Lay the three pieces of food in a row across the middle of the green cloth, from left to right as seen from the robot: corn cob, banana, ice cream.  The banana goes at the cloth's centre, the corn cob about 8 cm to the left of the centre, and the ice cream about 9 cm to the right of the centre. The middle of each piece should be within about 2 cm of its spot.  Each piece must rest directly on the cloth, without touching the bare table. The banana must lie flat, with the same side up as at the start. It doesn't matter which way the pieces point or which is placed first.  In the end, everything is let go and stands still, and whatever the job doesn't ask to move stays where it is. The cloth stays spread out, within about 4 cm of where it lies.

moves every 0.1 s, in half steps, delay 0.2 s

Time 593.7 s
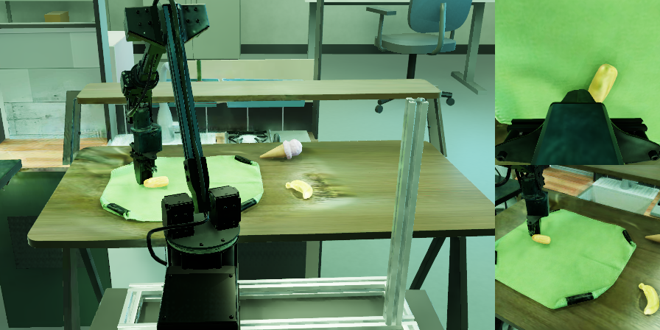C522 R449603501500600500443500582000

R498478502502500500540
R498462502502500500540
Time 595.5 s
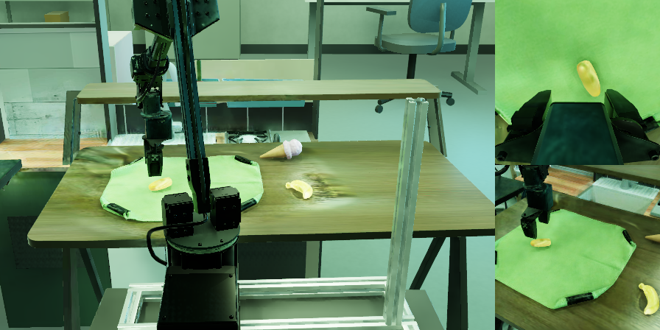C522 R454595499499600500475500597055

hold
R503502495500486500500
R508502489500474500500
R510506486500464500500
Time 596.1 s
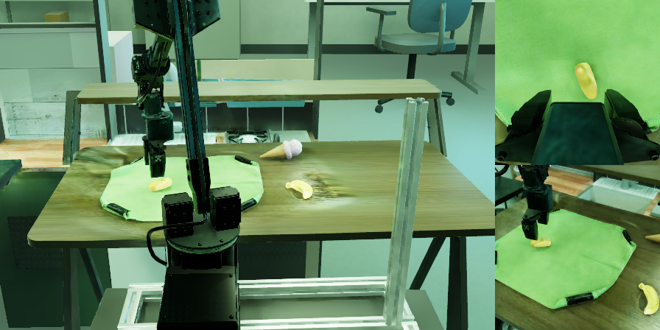C522 R455596498499600501461499592055

R507536493498468500500
R505540493498482498500
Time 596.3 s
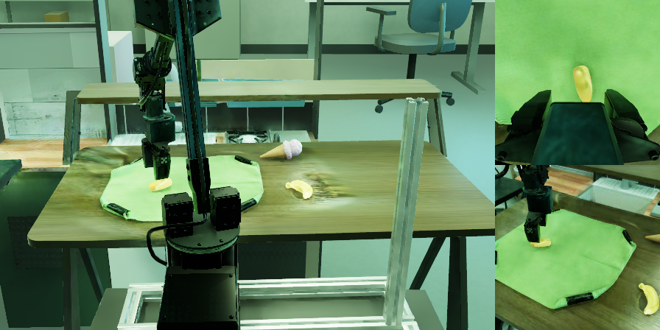C522 R456597497499600502449498586055

R503540495496494499500
R501530494
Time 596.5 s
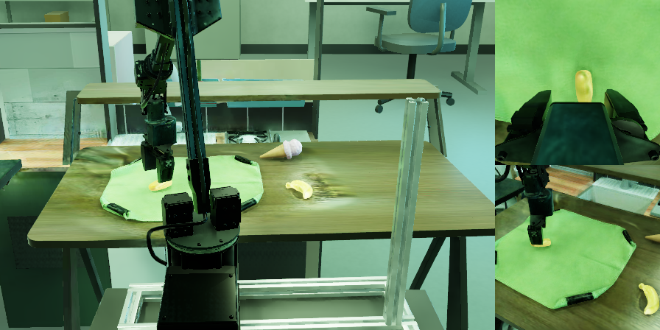C522 R456598498499600504443496582055

R501518494
R501510496
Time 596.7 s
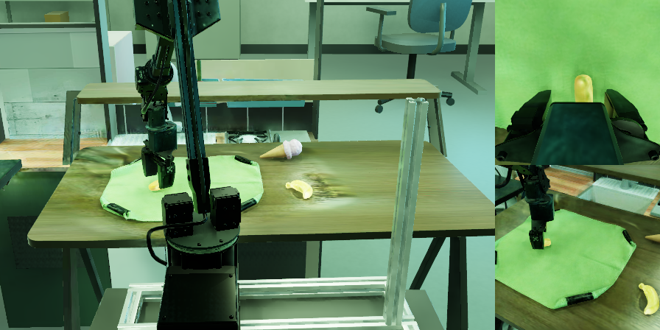C522 R456602497499600503442497581055

R501510496
R501508496
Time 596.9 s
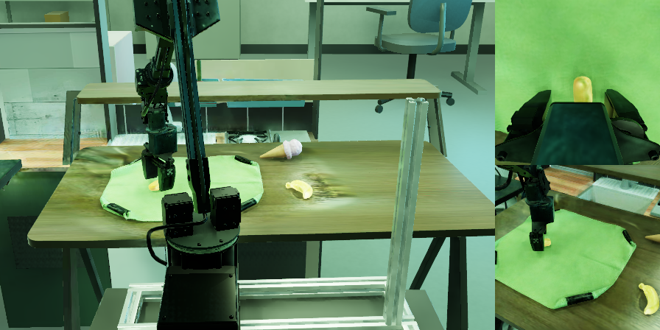C522 R456602497499600503442497581055

R501508496
R500506498
hold
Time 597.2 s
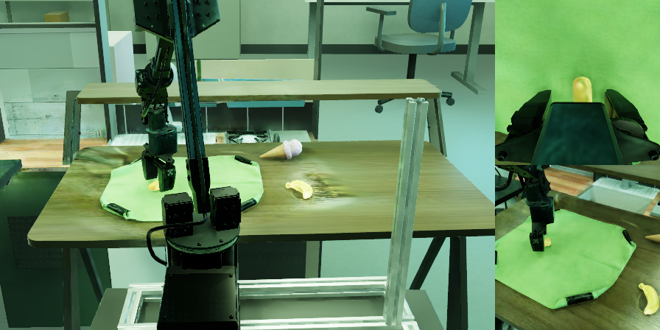C522 R456602497499600502442498581055

hold
hold
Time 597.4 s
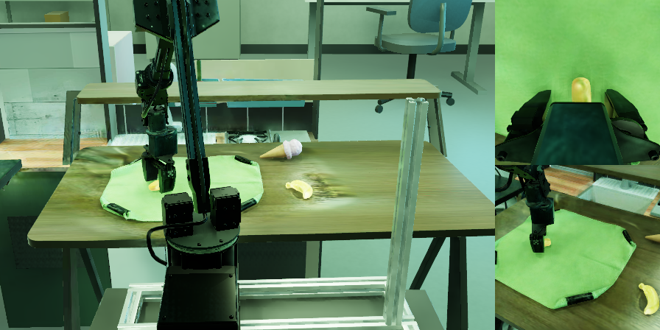C522 R456603497499600501441498581055

hold
R500500500500502500460
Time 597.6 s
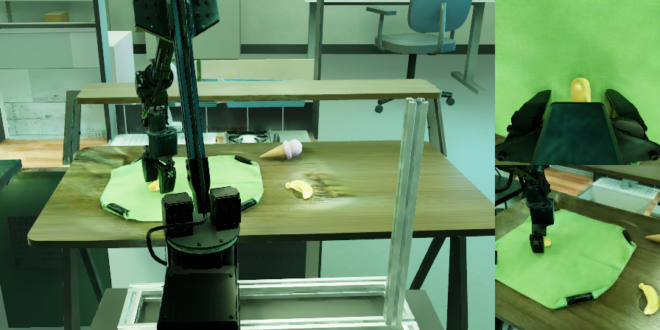C522 R456603497499600501441499581055

R500500500500500500460
R500500500500500500460
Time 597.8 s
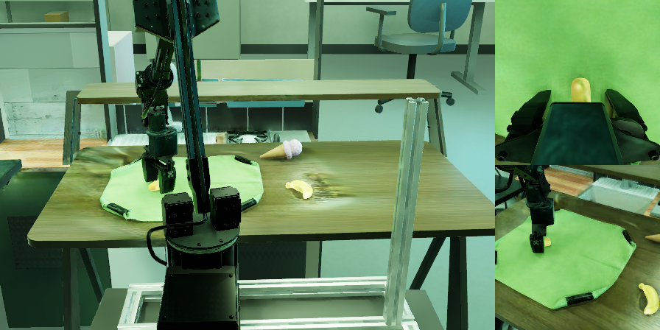C522 R456603497499600501441499581042

R500500500500502500478
R500500500500502500482
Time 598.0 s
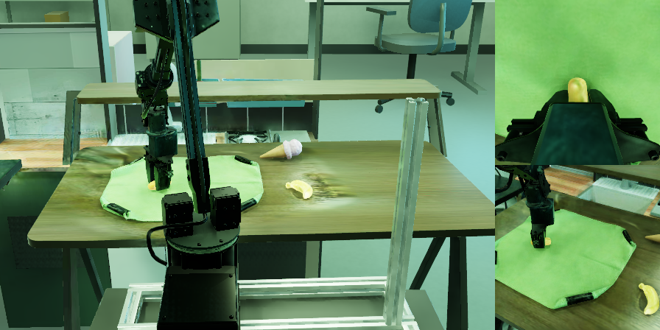C522 R456603497499600501441499581018

R500500500500500500482
R500500500500500500482
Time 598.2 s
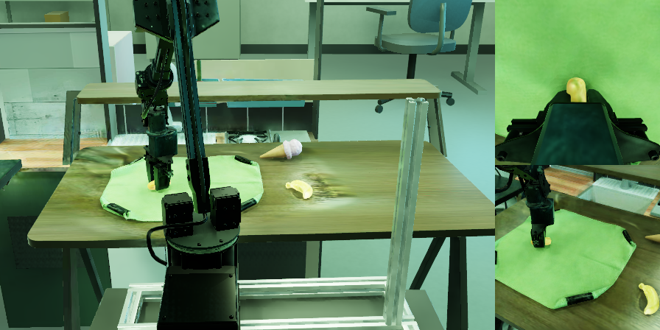C522 R456603497499600501441499581018

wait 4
R498480502
R496462503
R476456514
R451454527
R448486530
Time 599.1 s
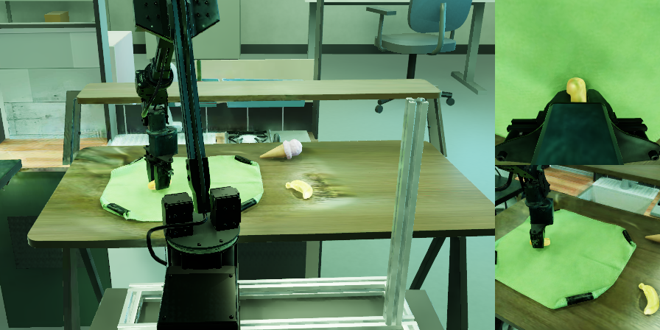C522 R456600497500600499442501581018

R450524517
R468542505
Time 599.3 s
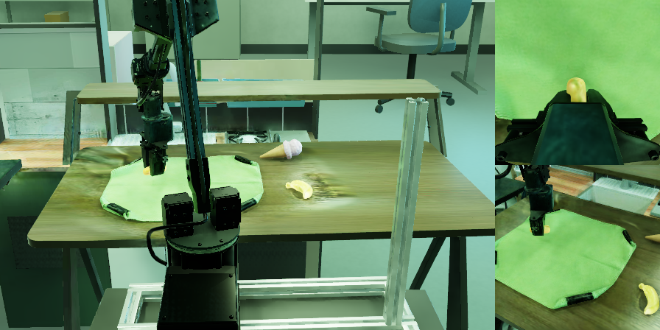C522 R453596501499600502443498582018

R484540498
R492520499
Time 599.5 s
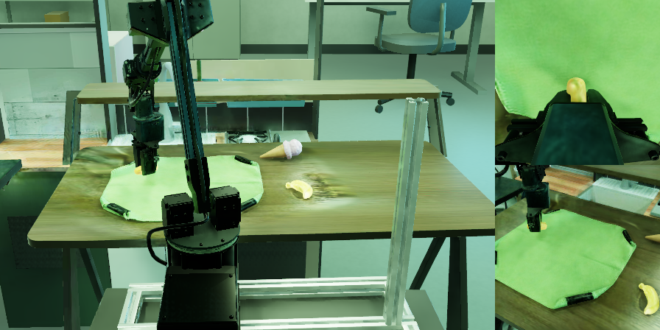C522 R449600501500600500442500581018

R494508499
R494502501
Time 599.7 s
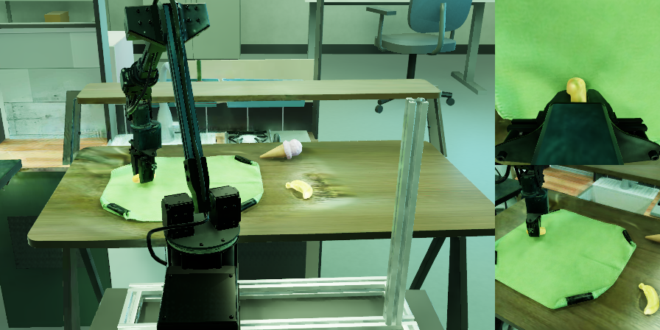C522 R449602502500600500441500581018

R496500501
R494500499
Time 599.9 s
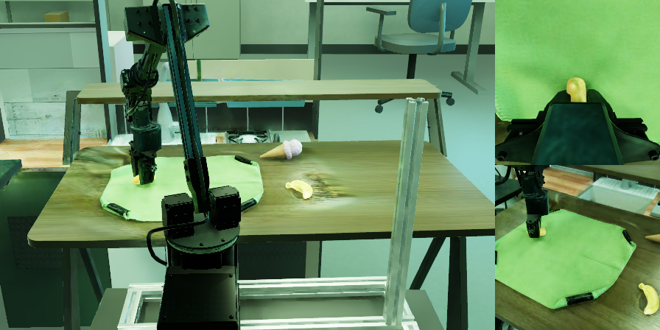C522 R448603502500600499442500581018

R494500501
R496500501
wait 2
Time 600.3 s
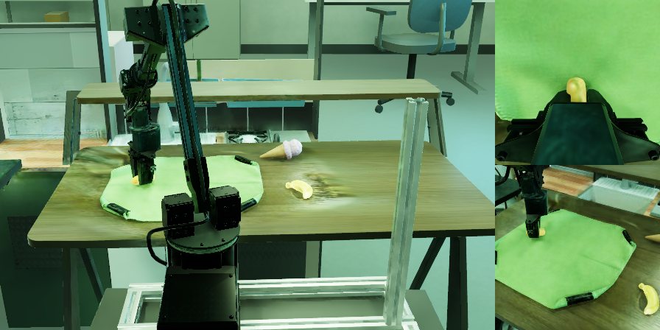C522 R448603502500600500441500581018

hold
R498500500502500500538
R500498500500500500538
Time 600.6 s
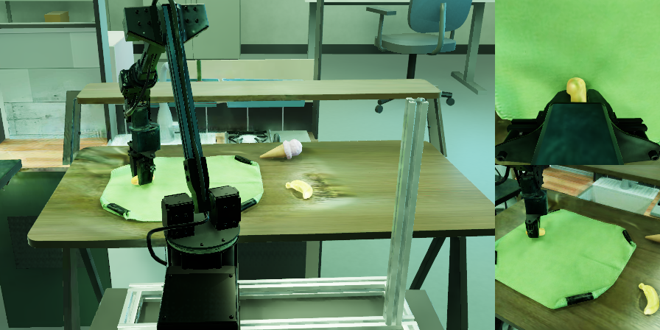C522 R448603502500600500441500581018

R500480500500500500531
R502462500500500500511
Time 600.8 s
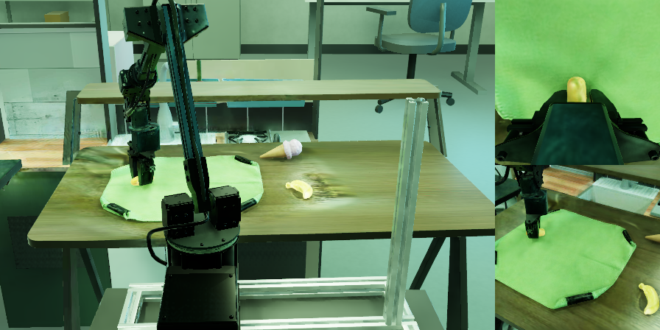C522 R448603502499600500442499581044

R522440509502504500500
R539420519504506501500
